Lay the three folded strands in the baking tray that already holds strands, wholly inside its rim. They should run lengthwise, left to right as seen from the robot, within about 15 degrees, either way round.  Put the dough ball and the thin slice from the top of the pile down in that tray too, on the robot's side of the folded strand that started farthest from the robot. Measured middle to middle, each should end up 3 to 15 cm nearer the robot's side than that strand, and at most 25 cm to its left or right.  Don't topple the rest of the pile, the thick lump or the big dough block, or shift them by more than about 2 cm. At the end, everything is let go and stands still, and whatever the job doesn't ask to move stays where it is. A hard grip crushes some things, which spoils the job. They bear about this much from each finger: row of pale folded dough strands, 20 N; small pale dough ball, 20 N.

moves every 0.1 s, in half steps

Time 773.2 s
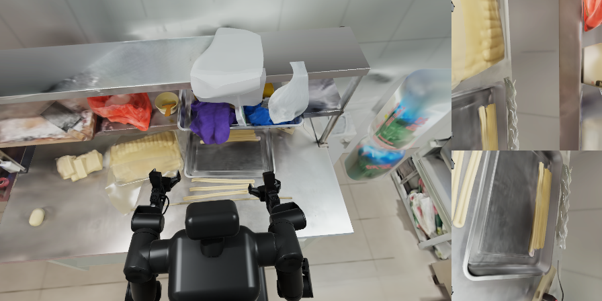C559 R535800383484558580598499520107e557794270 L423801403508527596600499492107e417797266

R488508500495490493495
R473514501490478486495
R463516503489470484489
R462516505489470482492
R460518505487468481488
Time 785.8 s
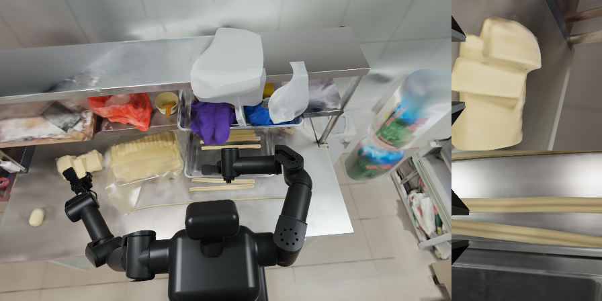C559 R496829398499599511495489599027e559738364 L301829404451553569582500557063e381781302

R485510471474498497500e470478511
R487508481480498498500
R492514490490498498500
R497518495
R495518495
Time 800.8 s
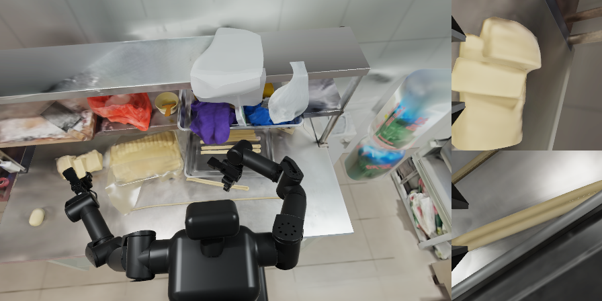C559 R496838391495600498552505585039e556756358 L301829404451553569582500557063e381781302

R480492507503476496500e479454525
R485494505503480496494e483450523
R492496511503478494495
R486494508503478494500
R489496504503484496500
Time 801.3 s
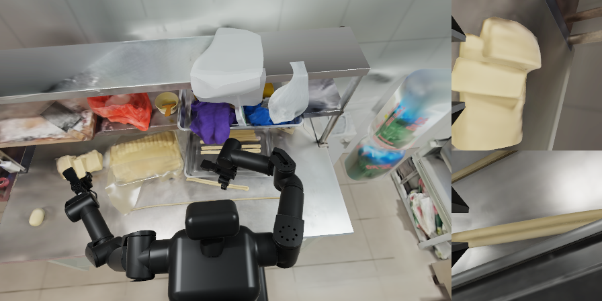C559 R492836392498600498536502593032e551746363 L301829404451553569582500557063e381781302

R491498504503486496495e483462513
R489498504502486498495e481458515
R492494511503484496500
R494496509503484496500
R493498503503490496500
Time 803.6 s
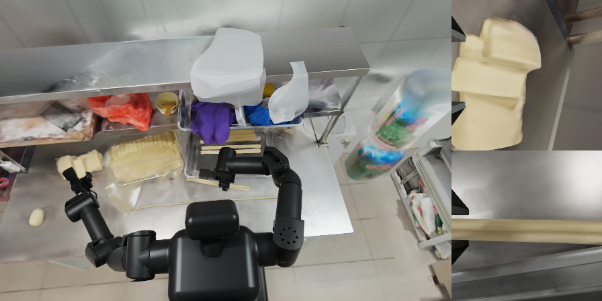C559 R493844395502599511519489597027e548743365 L301829404451553569582500557063e381781302

R499502496481500505500
R499502496479500504500
R498502498487500502495
R502502502498500500495
R500502500500500500490
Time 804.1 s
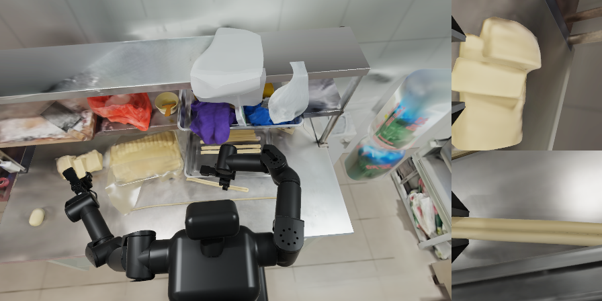C559 R493845394500600500520500598022e547741365 L301829404451553569582500557063e381781302

R500502500500500500490
R500502498500500500490
R500502498500500500491
R499494482500500500493
R501486464498500500494
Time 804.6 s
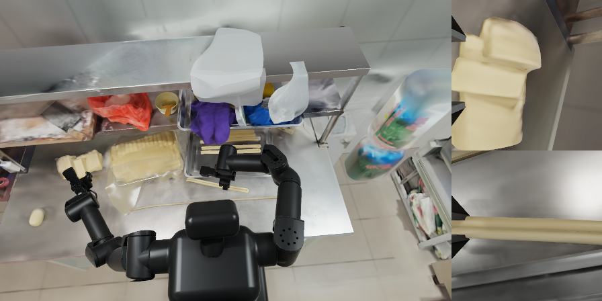C559 R493844392501600500520500598015e548741365 L301829404451553569582500557063e381781302

R500470457498498502495
R498458465500500502505e529496497
R497452483e520486500
R495452495
R499468504
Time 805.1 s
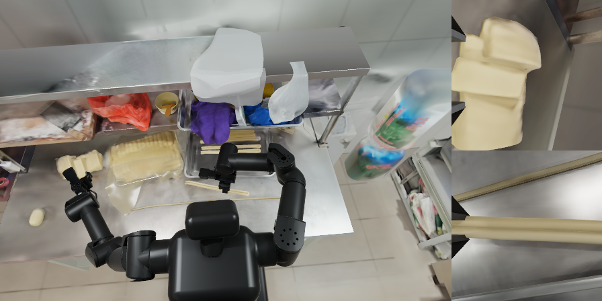C559 R493835386500600499520501598015e552738365 L301829404451553569582500557063e381781302

R501486506
hold
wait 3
R509486520500486500500
R517472538500474500500
R528466556502466498500
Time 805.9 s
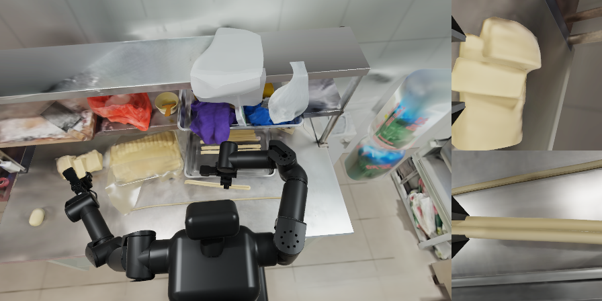C559 R495831391499600499507501600015e554732366 L301829404451553569582500557063e381781302

R534470559502462498500
R537480564517478497500
R538490568529496499500
R533500563528500501500
R531506563528500501500
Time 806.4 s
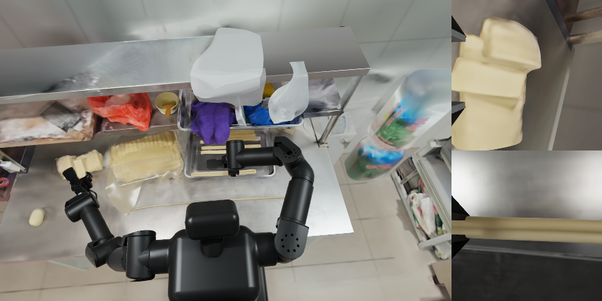C559 R503827408499598518494482598015e559725365 L301829404451553569582500557063e381781302

R530510560528500501500
R532510559528500501500e528528491
R531512561530500502500e528532489
R530514556530502502500
R524520557524500500500
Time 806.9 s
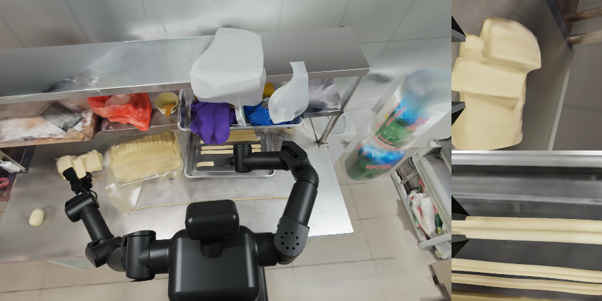C559 R510829424498590544494456590015e564731363 L301829404451553569582500557063e381781302

R522524559520500502500
R516518535512502500500
R508524524
R501528529
R501530529
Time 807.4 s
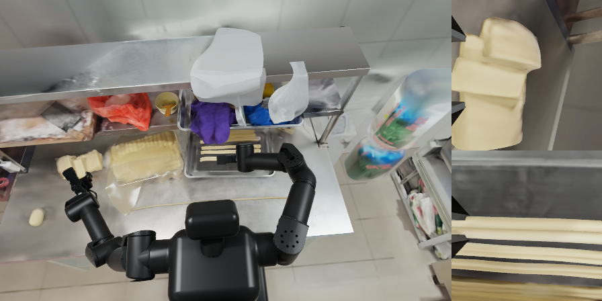C559 R513835434498586550495450586015e563736363 L301829404451553569582500557063e381781302

R501522518
R499516516
R499516514
R500516512
R498514510
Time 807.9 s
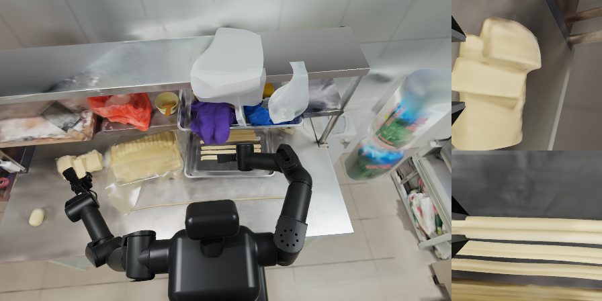C559 R513839438498586550495450586015e559738364 L301829404451553569582500557063e381781302

R497510508
R499510508
R499512508
R499512508
R497508504498498500514
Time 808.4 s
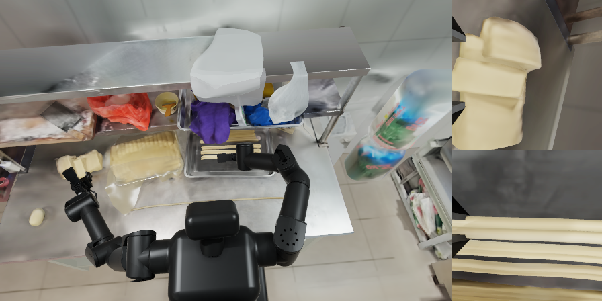C559 R513841440498587550495450587017e557740364 L301829404451553569582500557063e381781302

R498504502500498500513
R498500502500500500509
hold
hold
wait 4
R500482488 L495510513500506500500
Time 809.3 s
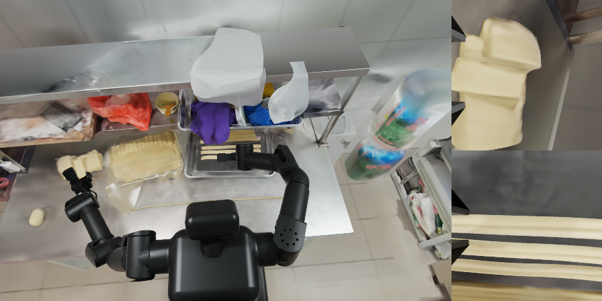C559 R513841439498587549495451587027e558739364 L301829404452553570582500557063e381780303

R502462476 L489522526500514500500
R507448471 L487522528500512500500
R512446466 L487518524
R524456460 L492514521
R532466457 L492512519
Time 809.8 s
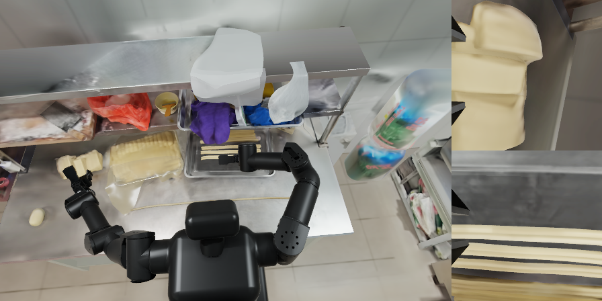C559 R516830430498587549495451587027e568732362 L298834410456553573586500551063e379774313

R541478455 L490510519
R543482453 L490510519
R546484451 L494504513500502500495
R545484453e559496466 L499500506500500500495
R543486453e558498464 L498498502500500500484
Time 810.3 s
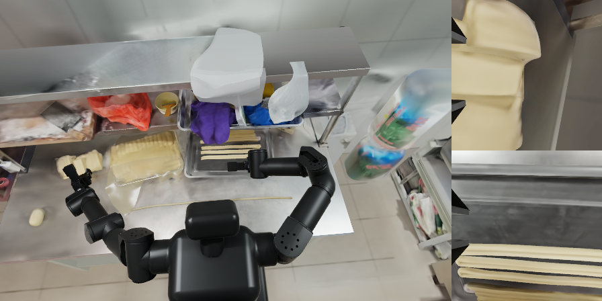C559 R527826418499587550495450587027e581729355 L296835412457553573586500551057e378767322

R542486451 L502502500500500500484
R542486451 L500502500500500500484
R545484453 L502502500500500500484
R545484453 L502502500500500498484
R545484453 L502502502500500498484
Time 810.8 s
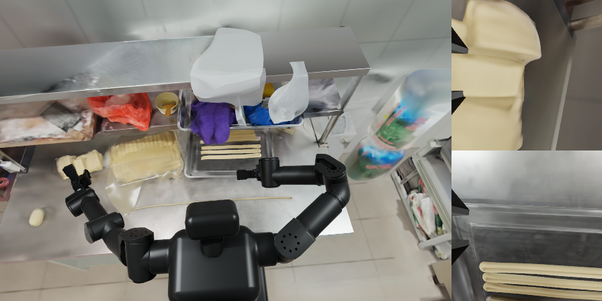C559 R538823406498587549495451587027e593726346 L296835412457553573586500551037e378767322

R541484457 L502502502500500500487
R538486458 L502502502500500500487
R522490478 L502490500500500500492
R510496492 L504476499500500500492
L503464494500502502492
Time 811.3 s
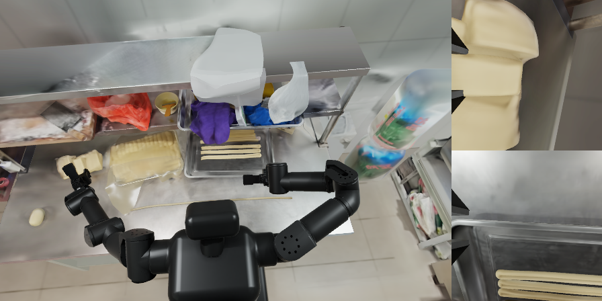C559 R544821400498587549495451587027e600725339 L297833412457554573586500551036e378770318

L501462494
L496464497
L494470497
L493474495
L492476497
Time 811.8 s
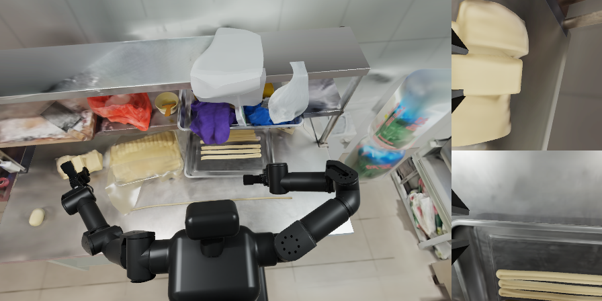C559 R544821400498587550495450587027e600724339 L299827412458554573586500550035e378774311

L492480497
L492482497
L491482496
L491482496
L492484499
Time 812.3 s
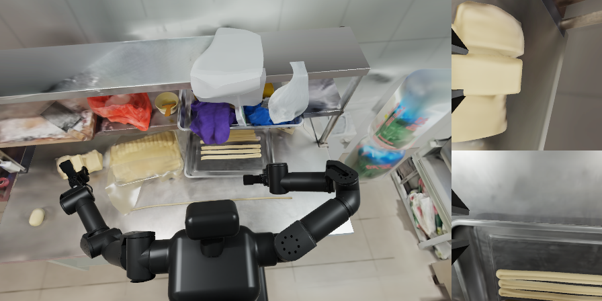C559 R544821400498587550495450587027e600724339 L299824411458554573586500550035e377775309

L490488498
L490492498
L490494498
L490494500
L490496500
L490494500
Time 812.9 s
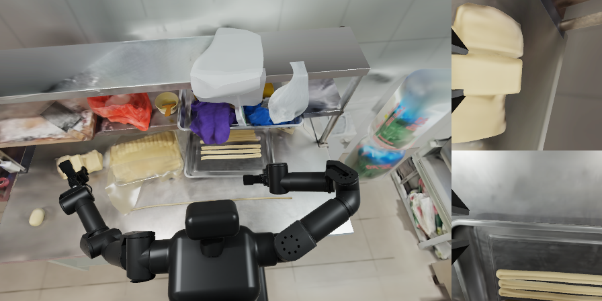C559 R544821400498587550495450587027e600724339 L299823411457554573586500551035e377775309

L494494501
L496496501
hold
hold
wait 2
L488500477497498504490
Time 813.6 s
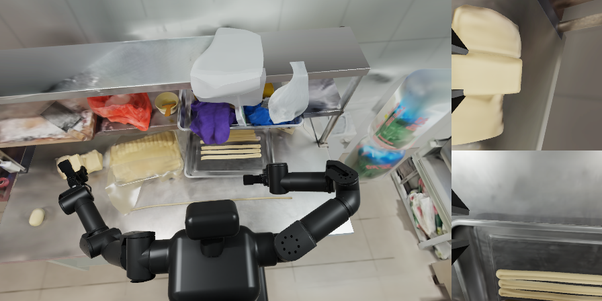C559 R544821400498587550495450587027e600724339 L298822411457553573586501551035e377774308

L475500457493496505490
L465502437489494506490
L463500434489492506490
L461502434488492508490
L463502434488494508490
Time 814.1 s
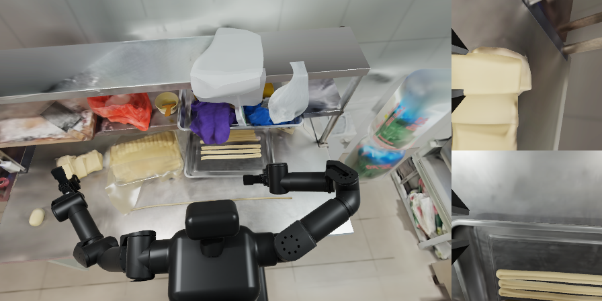C559 R544821400498587550495450587027e600724339 L290822397450556566583510555035e374775300

L462502432488494508490
L462502432488492508490
L462502432487492506490
L464502432487492506490
L462498432488492508490
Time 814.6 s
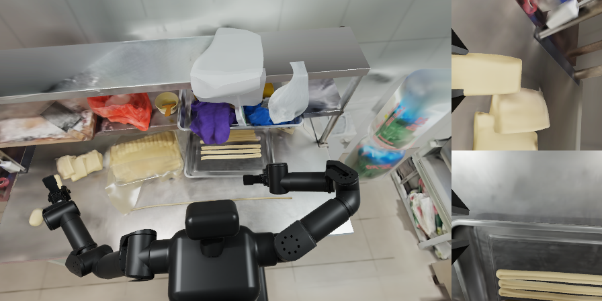C559 R544821400498587550495450587027e600724339 L280822381442559556578521558035e371773292

L462502432488494508490
L462502432488494508490
L462502432488492508490
L462502432488492508490
L462500432486492508490
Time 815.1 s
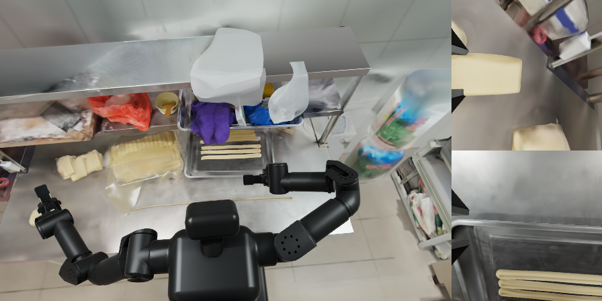C559 R544821400498587550495450587027e600724339 L271822364435560547573532560035e370772285

L462502432486492508490
L462504432489492506490
L462506430489492506490
L462504432488494508490
L462504432488494508490
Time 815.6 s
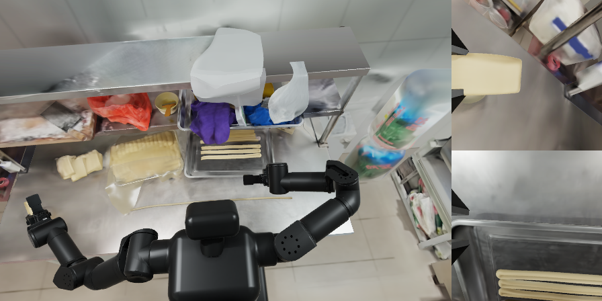C559 R544821400498587550495450587027e600724339 L262822348429560537567543560035e368769281

L464506432489492506490
L477504457491494504490
L480504464493496505490
L479504461493496505490
L479506458493496503490
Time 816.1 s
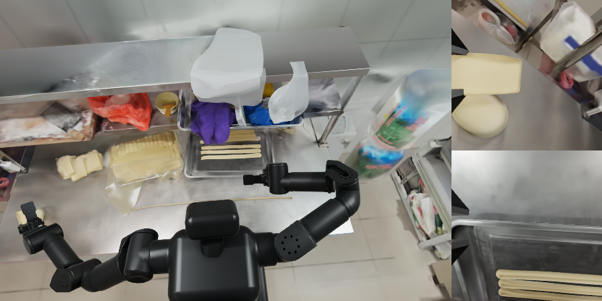C559 R544821400498587550495450587027e600724339 L256824338425559530563550560035e367768279

L485502471495496503490
L486502475495496503490
L488502479
L489502482496498501490
L493502484
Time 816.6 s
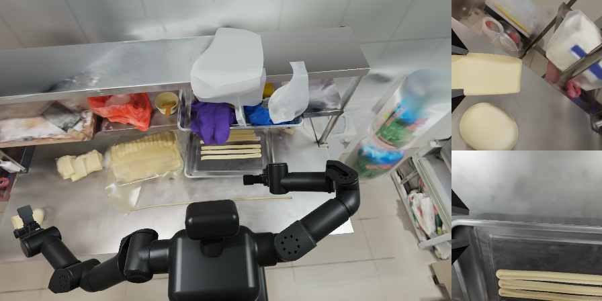C559 R544821400498587550495450587027e600724339 L253824333423559527561553559035e366766279

L493502484498498502490
L491502482
L491500482496498501490
L494500487
L497502493
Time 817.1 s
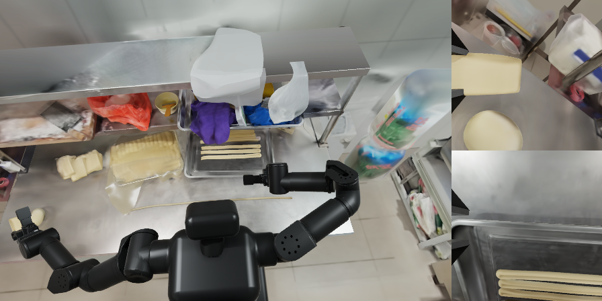C559 R544821400498587550495450587027e600724339 L251824330423558525560554559034e366766279

L499504494
hold
hold
hold
L498518502498504502490
L497538504495508503490
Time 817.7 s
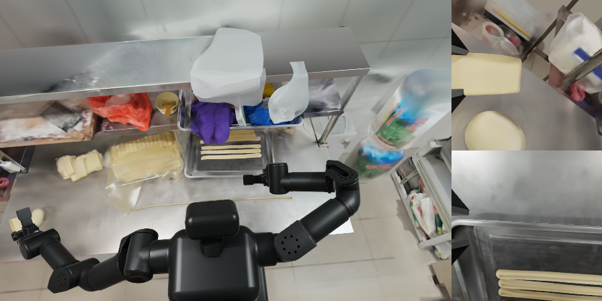C559 R544821400498587550495450587027e600724339 L250826330422558526560556557034e366766281

L502546500494508499490
L502540500494508499490
L498528502
L500526500
L505518507500502498490
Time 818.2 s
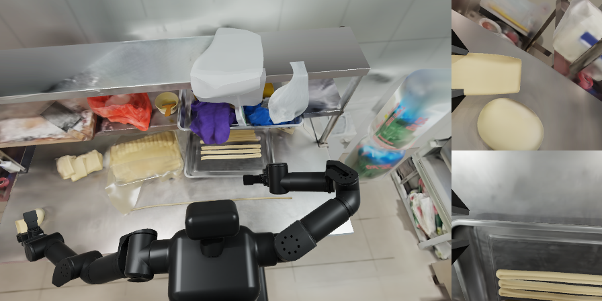C559 R544821400498587550495450587027e600724339 L251834330424559528563557552034e366766287

L508512512500504498490
L511506516500508498490
L513506519501510496490
L518506524501514494490
L521506528501518494490
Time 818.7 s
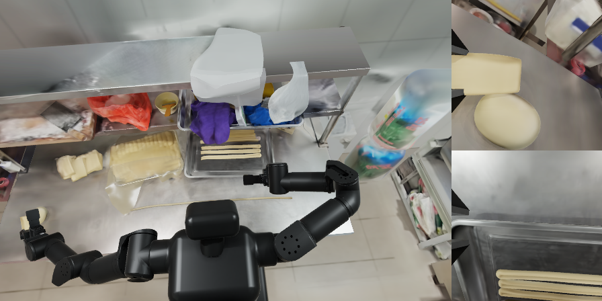C559 R544821400498587550495450587027e600724339 L253835335428560535569555547034e366766287

L525508529501520494490
L526508527501518494490
L526508525501518492490
L528508525499520492490
L527508521499518494490
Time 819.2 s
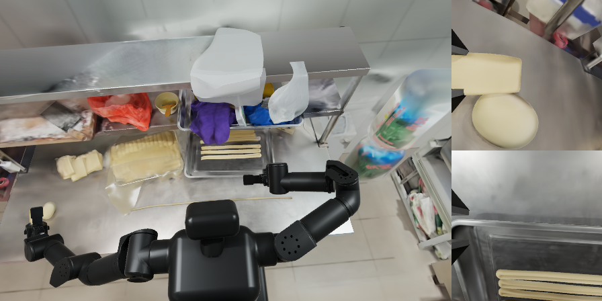C559 R544821400498587550495450587027e600724339 L259835342438563547578551535034e365766285

L527508521499518494490
L527510519499516494490
L524508515499512496490
L515496507498508498490
L510484502
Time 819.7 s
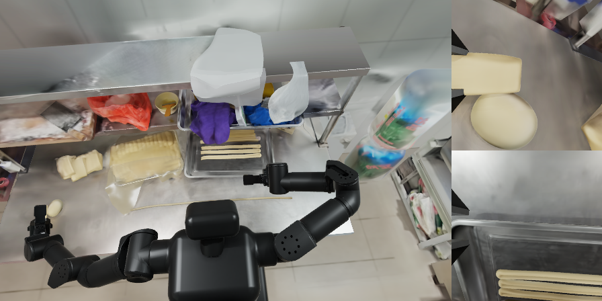C559 R544821400498587550495450587027e600724339 L263834346445565553583549526034e365765283

L504466499
L506454503
L504448503
L506450501
L502470500
